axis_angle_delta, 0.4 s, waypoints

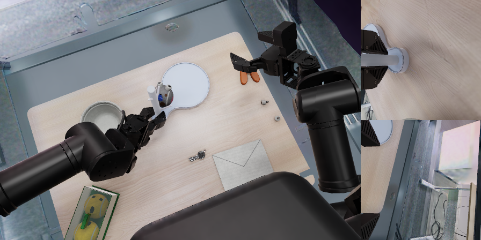R 480 -335 141, 78 24 -58, 28 -96 -1, 108. L 396 -15 53, 39 -50 -77, 79 62 -1, 21. Camera 146 8 904, 23 -10 -97, -38 -92 0

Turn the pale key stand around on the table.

left position: 5.6 2.0 0.0; rotation: 0.01 -0.01 -1.00 21.3; gripper: 0.0
